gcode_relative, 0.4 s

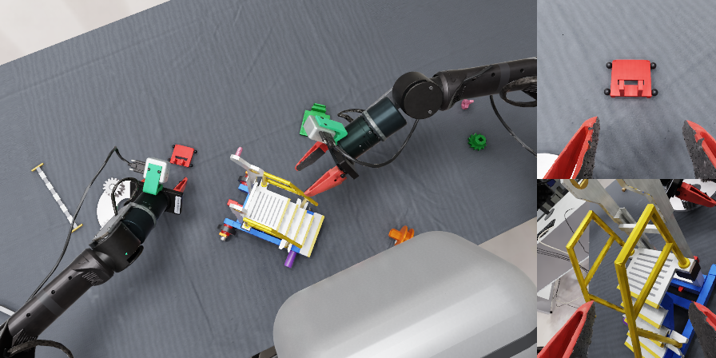R 343 -74 208, -10 89 -44, 81 -18 -55, 65. L 495 171 67, 54 -47 -70, -66 -75 -1, 54. Camera 217 68 923, 21 -10 -97, -44 -90 0

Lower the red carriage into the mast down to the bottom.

T1 G91 G1 X-0.4 Y7.6 Z11.1 A-0.3 B-6.6 C-1.1 S66.5
T2 G91 G1 X15.3 Y-3.1 Z-10.4 A-0.1 B0.4 C0.9 S54.4
